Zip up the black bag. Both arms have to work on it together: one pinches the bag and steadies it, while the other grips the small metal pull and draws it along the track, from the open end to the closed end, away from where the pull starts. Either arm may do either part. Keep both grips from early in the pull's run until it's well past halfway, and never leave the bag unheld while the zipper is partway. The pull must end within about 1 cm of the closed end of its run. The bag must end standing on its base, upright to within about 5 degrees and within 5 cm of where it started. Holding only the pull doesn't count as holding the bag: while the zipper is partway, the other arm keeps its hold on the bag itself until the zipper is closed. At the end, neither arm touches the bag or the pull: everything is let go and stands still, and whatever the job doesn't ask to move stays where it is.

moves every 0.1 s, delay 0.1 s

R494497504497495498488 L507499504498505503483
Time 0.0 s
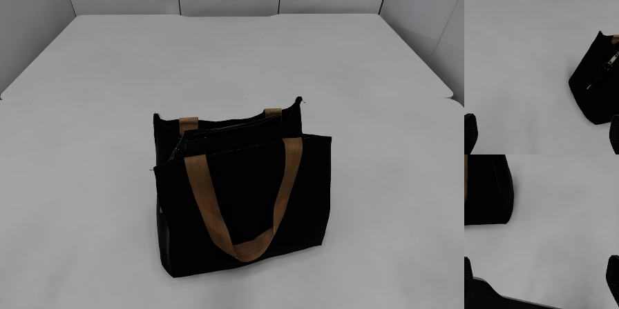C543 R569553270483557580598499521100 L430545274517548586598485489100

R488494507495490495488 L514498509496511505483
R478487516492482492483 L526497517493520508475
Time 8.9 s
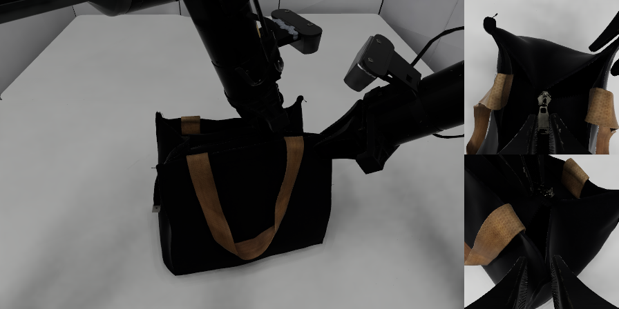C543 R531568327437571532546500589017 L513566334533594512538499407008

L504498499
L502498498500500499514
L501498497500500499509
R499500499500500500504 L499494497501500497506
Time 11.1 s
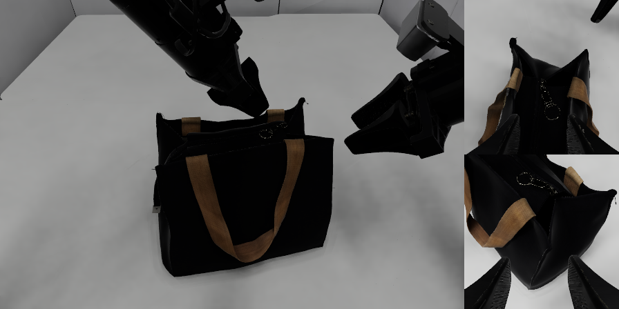C543 R537557321436571529543501590042 L507551330555581521538499407034

R501499503
R501500502
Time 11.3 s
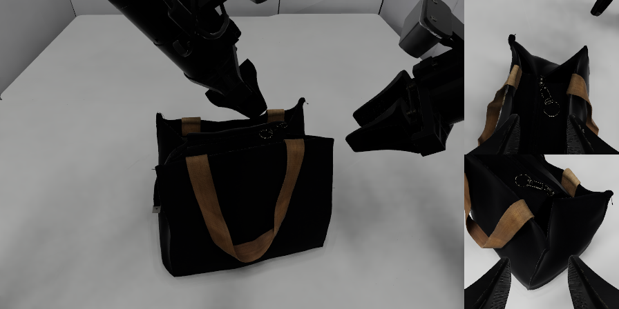C543 R538557322437571530544501590042 L507552330555581521537498407034

hold
hold
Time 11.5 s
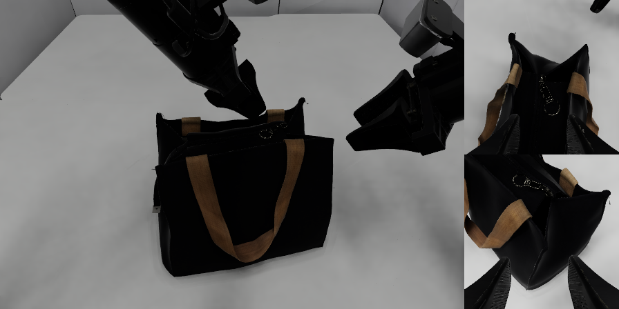C543 R538557322437571531544501590042 L507552330555581521537499407034

hold
hold
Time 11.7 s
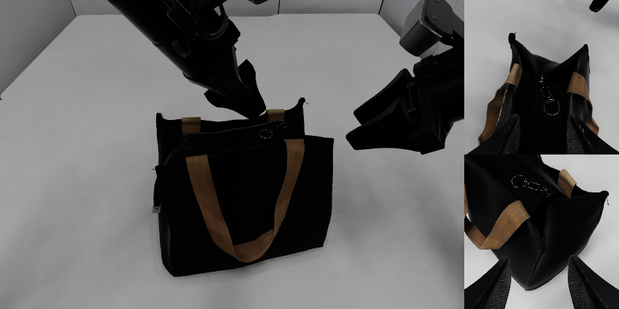C543 R538557322437571531544501590042 L507552330555581521537499407034

hold
hold
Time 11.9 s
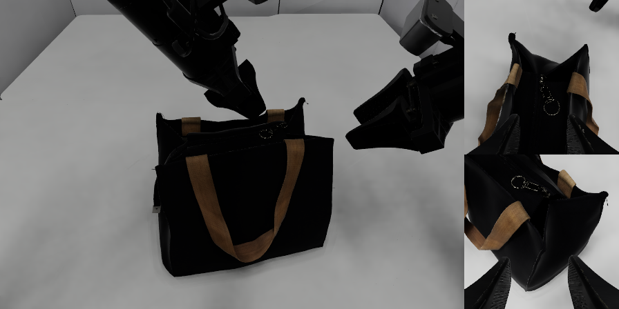C543 R538557322437571531545501590042 L507552330555581521537499407034

hold
hold
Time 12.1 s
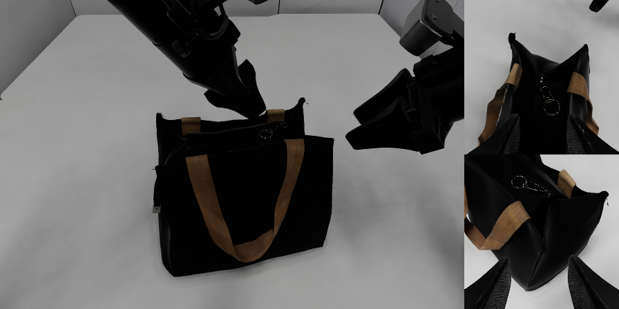C543 R538557322437571531545501590042 L507552330555581521537499407034

hold
hold
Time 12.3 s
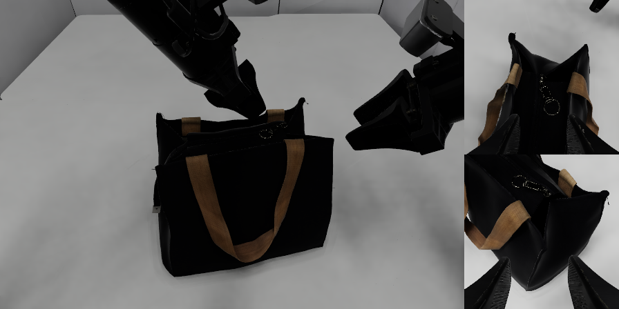C543 R538557322437571531545501590042 L507552330555581521537499407034

hold
hold
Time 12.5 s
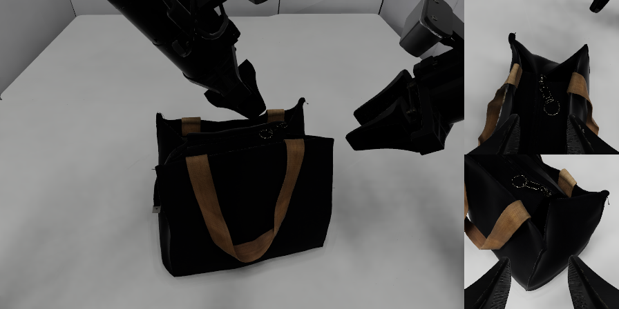C543 R538557322437571531545501590042 L507552330555581521537499407034

hold
hold
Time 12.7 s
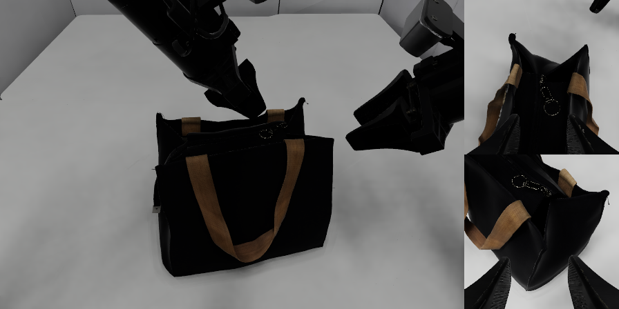C543 R538557322437571531545501590042 L507552330555581521537499407034

hold
hold
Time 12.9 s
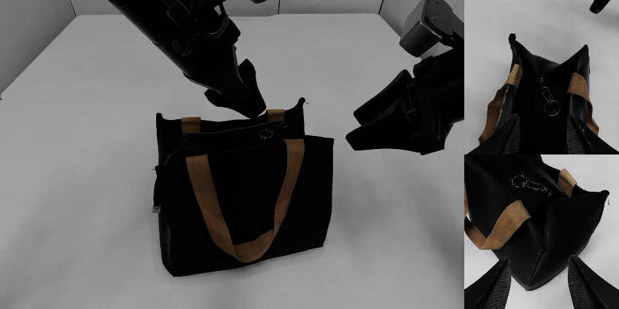C543 R538557322437571531545501590042 L507551330555581521537499407034

done
